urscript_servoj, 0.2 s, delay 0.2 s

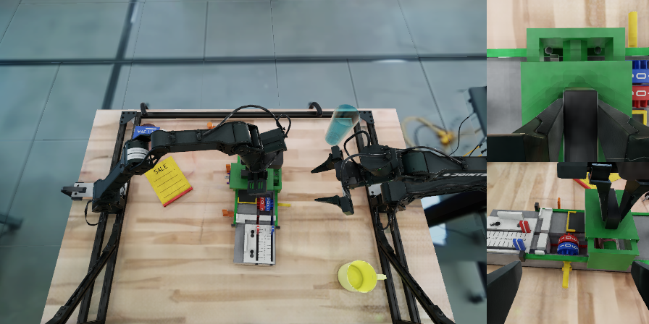R joints -2 39 32 -26 -3 -2, 5 -197 194, -1 85 -53, 100 2 0, 81. L joints 9 132 121 -63 4 12, 72 -46 116, -2 -30 -95, -100 5 0, 22. Camera -262 10 937, 42 0 -91, 0 -100 -1
servoj([-0.0319, 0.6777, 0.5536, -0.4540, -0.0541, -0.0432]) # right
rq_move(1) # right
servoj([0.1519, 2.3048, 2.1092, -1.1012, 0.0636, 0.2076]) # left
rq_move(186) # left

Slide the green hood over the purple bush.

servoj([0.1468, 2.3351, 2.1579, -1.1108, 0.0554, 0.1975]) # left
rq_move(255) # left
